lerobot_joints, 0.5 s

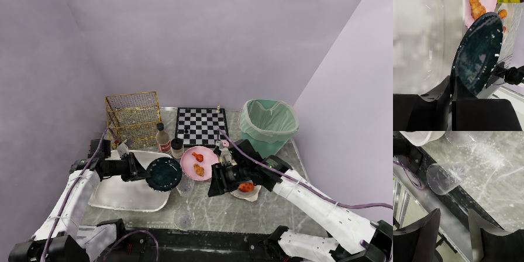R joints 41 72 64 -49 -27 24, 151 -52 191, 7 66 -75, 46 -69 -56, 39. L joints 12 63 46 -49 45 -13, 218 221 153, 42 -64 -64, 5 -68 73, 5. Camera -75 20 809, 63 1 -77, 4 -100 3
{"right_j1.pos": 41.0, "right_j2.pos": 71.7, "right_j3.pos": 63.5, "right_j4.pos": -48.9, "right_j5.pos": -26.9, "right_j6.pos": 24.1, "right_grip.pos": 46, "left_j1.pos": 11.7, "left_j2.pos": 62.9, "left_j3.pos": 45.7, "left_j4.pos": -49.0, "left_j5.pos": 45.5, "left_j6.pos": -12.8, "left_grip.pos": 5}

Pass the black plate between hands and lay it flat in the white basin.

{"right_j1.pos": 49.5, "right_j2.pos": 81.8, "right_j3.pos": 72.7, "right_j4.pos": -56.5, "right_j5.pos": -21.0, "right_j6.pos": 11.5, "right_grip.pos": 46, "left_j1.pos": 30.1, "left_j2.pos": 81.5, "left_j3.pos": 55.9, "left_j4.pos": -68.0, "left_j5.pos": 52.2, "left_j6.pos": 20.6, "left_grip.pos": 0}
